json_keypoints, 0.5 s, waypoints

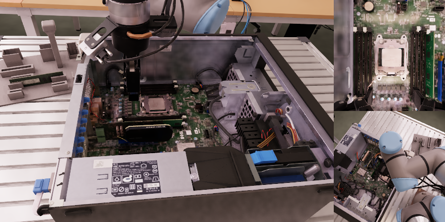R 318 -91 87, 0 0 -100, 100 1 0, 68. Camera 771 -91 474, -68 13 -72, 12 99 7
{"arm": {"points": [317.7, -91.3, 206.7, 273.8, -91.1, 86.6, 361.9, -90.6, 86.8]}}

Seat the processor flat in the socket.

{"arm": {"points": [317.1, -57.9, 201.1, 272.9, -57.6, 81.1, 361.3, -57.0, 81.1]}}
